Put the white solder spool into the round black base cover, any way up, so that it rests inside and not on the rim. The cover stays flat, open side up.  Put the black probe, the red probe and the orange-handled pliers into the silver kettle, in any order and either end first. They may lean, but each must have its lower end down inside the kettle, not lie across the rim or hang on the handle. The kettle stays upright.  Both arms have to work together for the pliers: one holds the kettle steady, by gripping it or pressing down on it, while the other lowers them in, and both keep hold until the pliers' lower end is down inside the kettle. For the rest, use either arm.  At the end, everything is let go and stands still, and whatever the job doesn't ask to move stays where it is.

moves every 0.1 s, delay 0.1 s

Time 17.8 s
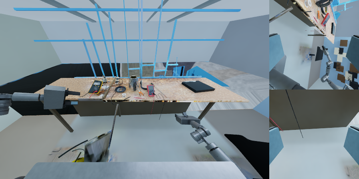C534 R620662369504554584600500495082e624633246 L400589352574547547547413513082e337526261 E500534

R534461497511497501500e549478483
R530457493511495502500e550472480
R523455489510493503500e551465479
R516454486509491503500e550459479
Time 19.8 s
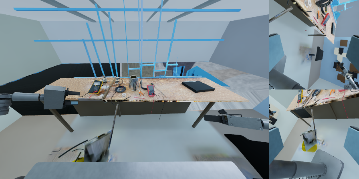C534 R604596314425545549566560545082e669529227 L400589352575547547547413513082e337526261 E500534

R493496488493498502500e492483504
R497498493496499500500e495491502
R499499497e498496500
hold
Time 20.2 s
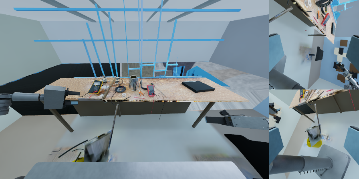C534 R601594310423547543563566541082e666522228 L400589352575547547547413513082e337526261 E500534

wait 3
B505499501
B509498502
B514496502
B517495503
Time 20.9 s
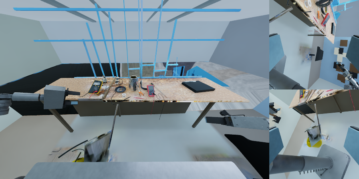C534 R601594310423547543563566541082e666522228 L400589352575547547547413513082e337526261 E500534

B518495503
B518495503
B518495503
B518495503
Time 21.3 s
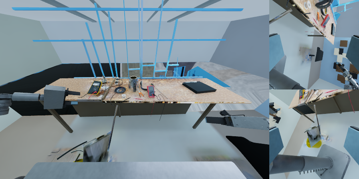C534 R604593311422547542563566542082e669522230 L402589352574547548547413513082e340526261 E500534

B518494504
B518494503
B518494503
B518495504
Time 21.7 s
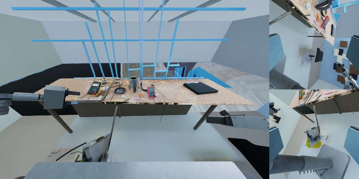C534 R599594316422547542562566542082e665522235 L398590356574547548547413513082e336527265 E500534

B518495504
B518495503
B518495503
B518495503
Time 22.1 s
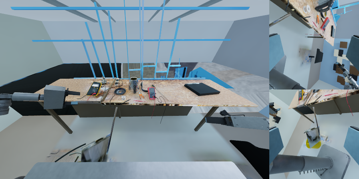C534 R598595313423547543563566541082e662523232 L397590355575547547547413513082e334527265 E500534

B518495503
B518495504
B518494504
B517494503
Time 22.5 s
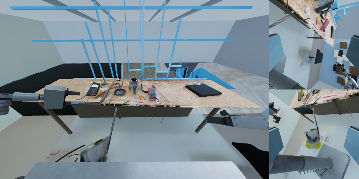C534 R596595313422547543563566542082e661523232 L394590354574547548547413513082e332527263 E500534

B517494503
B517495503
B518495503
B518495504
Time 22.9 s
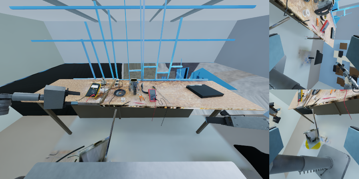C534 R601594312423547543563566541082e665522231 L400590355575547547547413513082e337527265 E500534

B518495504
B518495504
B518495503
B518494503
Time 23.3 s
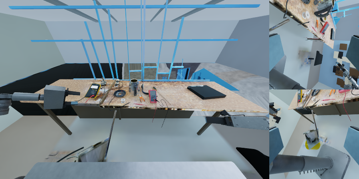C534 R600594313423547544563566541082e665523231 L400590357575547546547413512082e336527267 E500534

B518494503
B518494503
B518495504
B518495504
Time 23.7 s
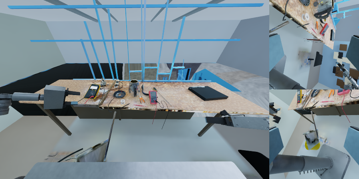C534 R602591316423547543563566542082e667519235 L401587358574547547547413513082e338524267 E500534

B518495503
B518495503
B518495503
B518495503
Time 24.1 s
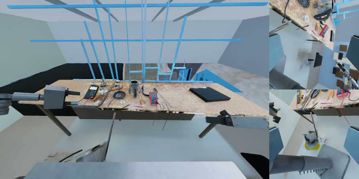C534 R600593312423547543563566542082e665521230 L399588354574547547547413513082e336525263 E500534

B518494504
B518494504
B518494504
B518495503
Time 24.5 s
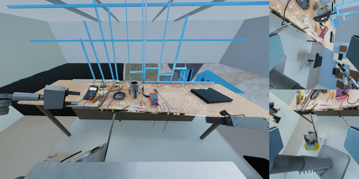C534 R600595315422547542563566542082e666523234 L399590355574547548547413513082e336527264 E500534

B518495503
B518495503
B517495503
B517495504
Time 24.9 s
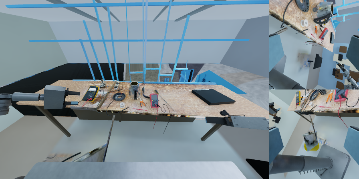C534 R599593315423547543563566542082e664521233 L398588356574547547547413513082e335526265 E500534

B517495504
B518494503
B518494503
B518494503
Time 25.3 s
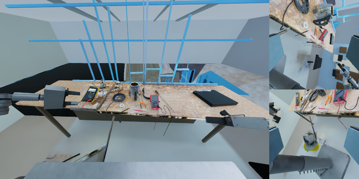C535 R600595315422547542563566542082e666523234 L399590355574547548547413513082e337527264 E500534

B518495504
B518495504
B518495503
B518495503
